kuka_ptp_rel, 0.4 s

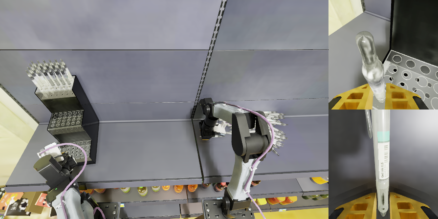R joints 7 115 75 -50 0 96, 352 -240 12, -1 0 -100, -100 0 1, 9. L joints 42 38 8 1 7 4, 209 442 105, 73 49 -47, 56 -83 0, 10. Camera -86 13 805, 62 -4 -78, -3 -100 3

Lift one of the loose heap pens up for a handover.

R: PTP_REL {A1 0.68, A2 -0.58, A3 0.84, A4 -1.39, A5 0.34, A6 0.59}
R: GRIP(0.0)
L: PTP_REL {A1 0.02, A2 0.06, A3 0.10, A4 0.08, A5 0.05, A6 0.11}
L: GRIP(24.4)
